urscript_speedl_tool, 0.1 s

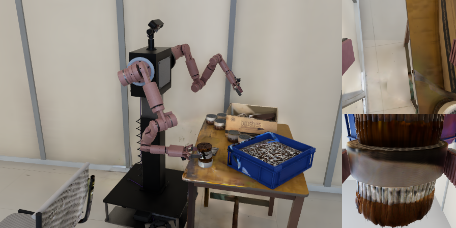R 175 785 1520, 99 0 -17, 17 0 99, 79. L 536 657 2240, 55 82 -19, -32 0 -95, 81. Base. Camera 856, 0 34 94, 100 0 0

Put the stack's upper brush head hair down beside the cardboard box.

speedl(in_tool([-0.089, -0.003, -0.022, 0.00, 0.00, 0.00]), a=5) # right
rq_move(138) # right
speedl(in_tool([0.000, 0.000, 0.000, 0.00, 0.00, 0.00]), a=5) # left
rq_move(0) # left
set_base([0.000, 0.000, 0.00])
